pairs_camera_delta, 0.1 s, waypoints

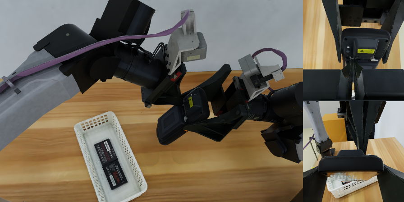R 76 19 509, -96 -11 -24, -6 -79 61, 75. L 58 -2 508, 83 29 47, 9 76 -64, 0. Camera 723, 3 -54 -84

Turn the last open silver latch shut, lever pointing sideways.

R: position x=+1 y=+1 z=-1 rotation rx=+0.6 ry=+0.5 rz=+0.0 grip=-41 | L: position x=-1 y=-8 z=-9 rotation rx=+2.3 ry=+1.5 rz=-0.6
